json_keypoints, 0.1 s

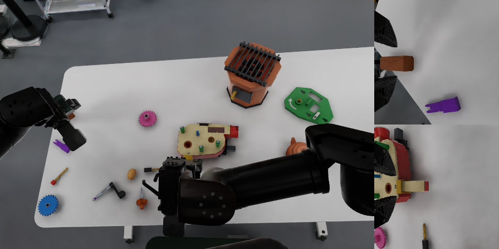R 394 74 82, 49 -3 -87, 6 100 0, 34. L 571 486 60, 39 31 -87, -62 78 -1, 50. Camera 155 -3 854, 42 9 -90, 3 -100 -9
{"right": {"points": [335.7, 77.8, 187.2, 392.4, 47.3, 82.4, 395.7, 101.6, 82.5]}, "left": {"points": [524.1, 449.7, 163.7, 549.6, 513.7, 59.4, 593.2, 459.1, 60.0]}}

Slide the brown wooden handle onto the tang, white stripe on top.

{"right": {"points": [335.8, 77.7, 187.3, 392.4, 47.0, 82.4, 395.7, 101.7, 82.5]}, "left": {"points": [529.5, 457.1, 144.3, 553.8, 521.8, 40.0, 598.2, 466.6, 40.2]}}
